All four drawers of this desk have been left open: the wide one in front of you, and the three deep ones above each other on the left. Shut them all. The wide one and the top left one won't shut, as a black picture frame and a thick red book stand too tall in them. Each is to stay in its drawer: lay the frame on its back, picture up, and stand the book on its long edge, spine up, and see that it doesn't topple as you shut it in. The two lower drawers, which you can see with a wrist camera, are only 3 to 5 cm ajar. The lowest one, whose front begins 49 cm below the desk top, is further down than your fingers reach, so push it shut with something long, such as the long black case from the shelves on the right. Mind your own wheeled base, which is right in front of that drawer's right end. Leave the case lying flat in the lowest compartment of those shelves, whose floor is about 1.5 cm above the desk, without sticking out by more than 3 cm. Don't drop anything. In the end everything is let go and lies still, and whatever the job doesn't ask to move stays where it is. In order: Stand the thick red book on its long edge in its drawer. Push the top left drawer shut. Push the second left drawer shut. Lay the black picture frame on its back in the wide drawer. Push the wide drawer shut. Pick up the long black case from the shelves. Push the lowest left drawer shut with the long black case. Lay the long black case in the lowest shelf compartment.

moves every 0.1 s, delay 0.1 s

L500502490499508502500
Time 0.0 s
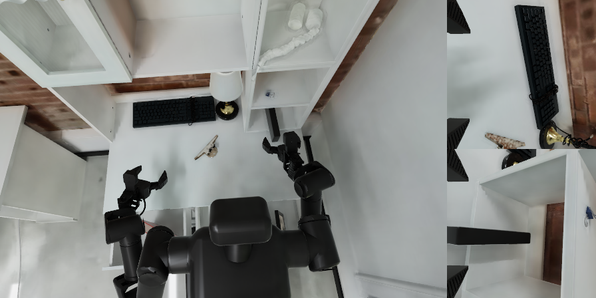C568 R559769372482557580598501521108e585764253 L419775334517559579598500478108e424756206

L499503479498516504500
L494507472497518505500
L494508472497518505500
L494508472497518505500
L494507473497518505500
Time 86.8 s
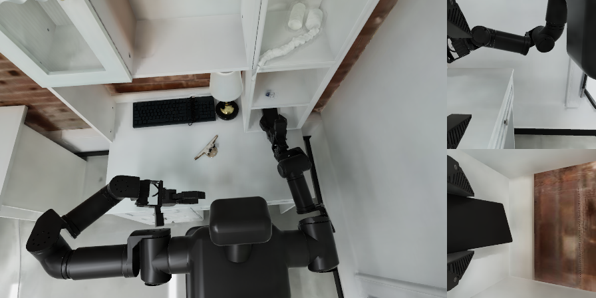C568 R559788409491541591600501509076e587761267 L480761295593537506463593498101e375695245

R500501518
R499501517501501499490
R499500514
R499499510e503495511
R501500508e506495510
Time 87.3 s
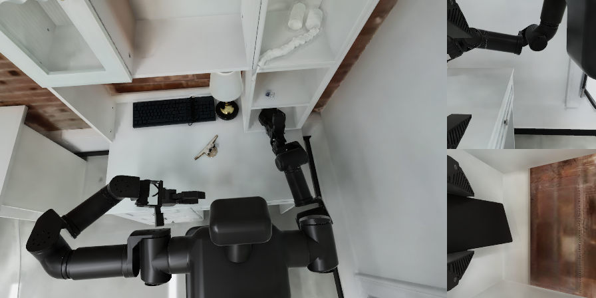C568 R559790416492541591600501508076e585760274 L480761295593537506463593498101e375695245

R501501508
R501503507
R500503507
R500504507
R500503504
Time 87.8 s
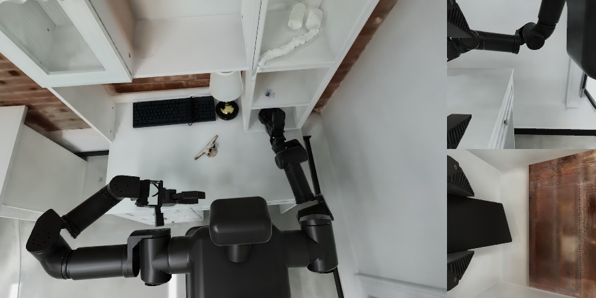C568 R559790419492540591600500508076e586758277 L480761295593537506463593498101e375695245

R500503501e505497504
R500503500e505497503
R501503500
R501503500
R501503500
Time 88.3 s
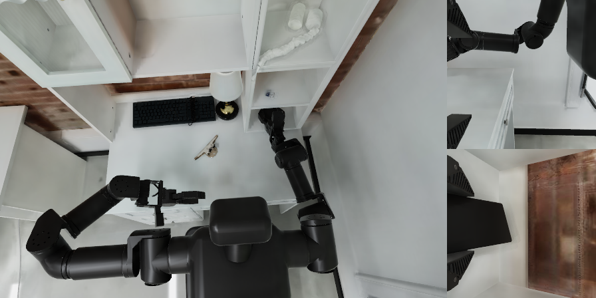C568 R558790420492540591600500508076e587758278 L480761295593537506463593498101e375695245

R501503500
R501503500
R501503500
R501503499
R501503499
R501502499
R501502499499500500522
R501502499499500500522
R500502499500501500519
R500500500500501500510
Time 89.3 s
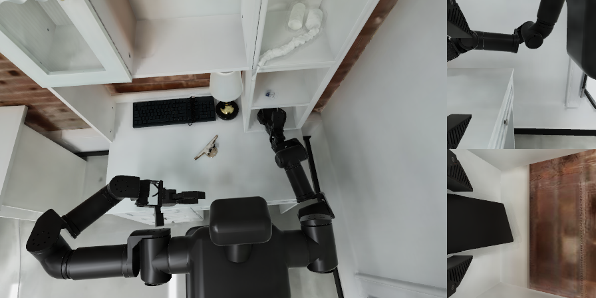C568 R559791420493541591600500508092e587758278 L480761295593537506463593498101e375695245

hold
hold
hold
hold
R501495489
R502489479
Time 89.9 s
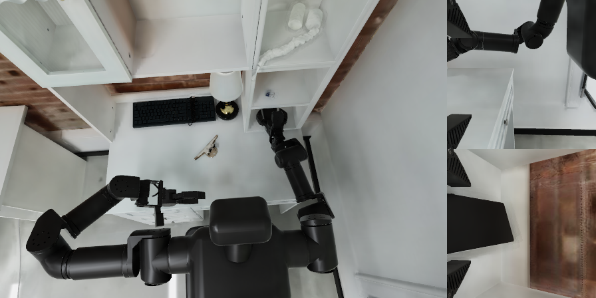C568 R559791419493541591600500507098e587758277 L480761295593537506463593498101e375695245

R503486473
R503486472
R503481469
R503477466
R504472463
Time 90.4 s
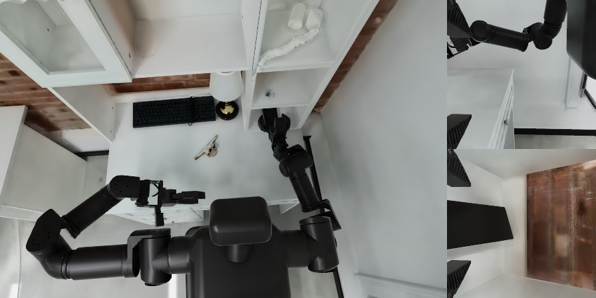C568 R559782406493541591600500507098e593759267 L480761295593537506463593498101e375695245

R504470462
R503468462
R503468462
R502481477
R502494492
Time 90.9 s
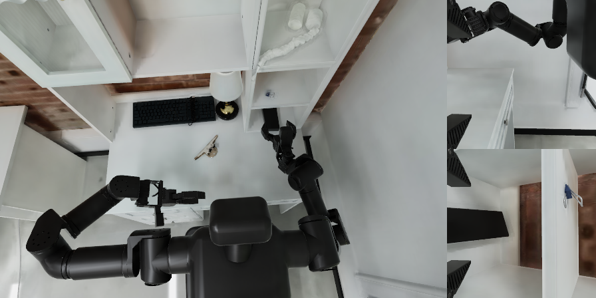C568 R561767388493541591600500507098e598759256 L480761295593537506463593498101e375695245

R501502499
hold
hold
hold
hold
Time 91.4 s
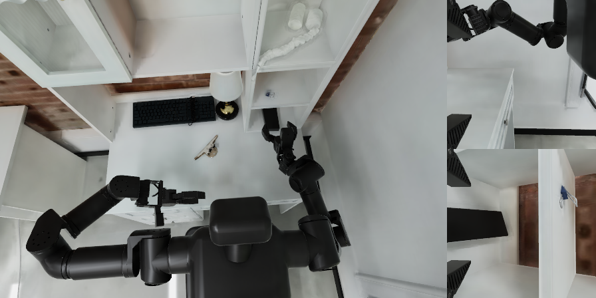C568 R561767387493541591600500507098e599759255 L480761295593537506463593498101e375695245

hold
hold
hold
hold
hold
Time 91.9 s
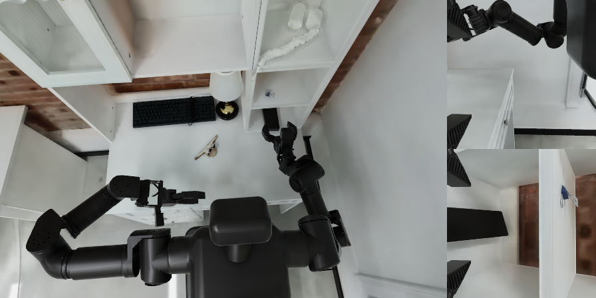C568 R561767387493541591600500507098e599759255 L480761295593537506463593498101e375695245

hold
hold
hold
hold
hold
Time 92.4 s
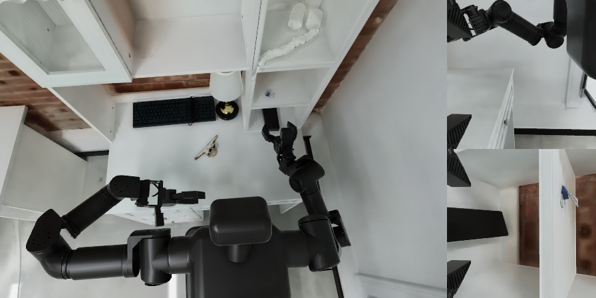C568 R561767387493541591600500507098e599759255 L480761295593537506463593498101e375695245

done
